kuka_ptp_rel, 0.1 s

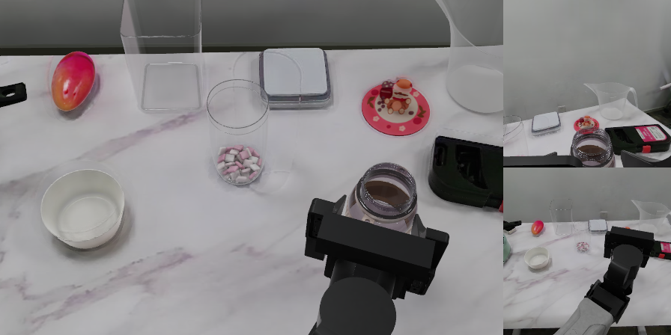R joints -57 46 24 23 -19 0, 221 -241 224, 79 -62 2, -62 -79 1, 74. Camera -71 8 813, 55 -20 -81, -34 -94 0

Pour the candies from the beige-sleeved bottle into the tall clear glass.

PTP_REL {A1 -0.09, A2 -0.40, A3 0.13, A4 -0.53, A5 -0.03, A6 -0.07}
GRIP(73.6)
